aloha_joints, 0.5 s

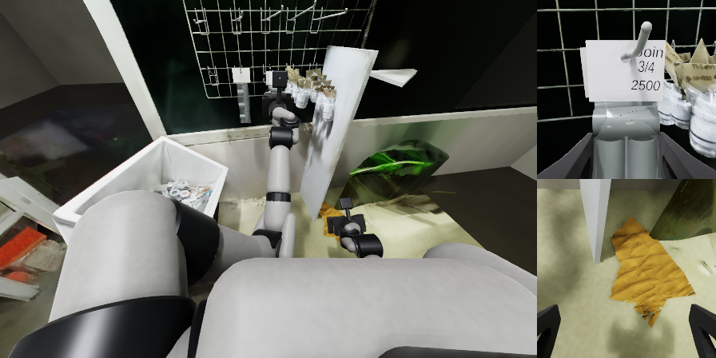R joints 41 18 4 -140 -6 49 -1, 419 -249 313, 73 -14 -66, -1 -98 20, 89. L joints 2 -29 -19 -112 -32 25 4, 687 33 720, 99 2 16, 2 -100 -2, 42. Torso joints 196. Base. Camera 63 61 918, 70 0 -71, 0 -100 0
[0.031, -0.508, -0.324, -1.954, -0.557, 0.445, 0.064, 0.46, 0.719, 0.314, 0.064, -2.449, -0.097, 0.847, -0.010, 0.99, 0.196, 0.000, 0.000, 0.000]

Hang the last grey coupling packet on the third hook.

[0.006, -0.491, -0.257, -1.899, -0.526, 0.327, 0.011, 0.61, 0.719, 0.314, 0.064, -2.449, -0.097, 0.847, -0.010, 0.99, 0.196, 0.000, 0.000, 0.001]
